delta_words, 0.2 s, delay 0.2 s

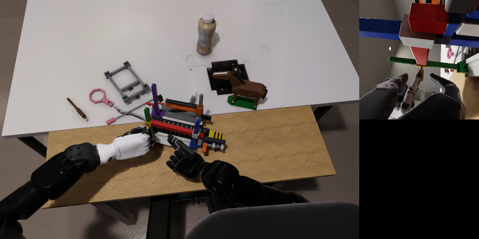R -30 759 314, -69 -14 71, -6 99 14, 33, tips -1 89 172, -2 142 179, -14 100 120, -32 100 120, -50 102 118. L -102 754 339, 24 48 84, 97 -4 -26, 10, tips -1 105 161, -4 136 172, 7 102 116, 26 106 115, 44 111 111. Camera 872, 0 90 45, 100 0 0

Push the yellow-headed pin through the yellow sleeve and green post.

R right 0 tipaway 0 open 6t500501500i500499500r500500500 L right 1 up 2 away 2 tipaway 0 close 8
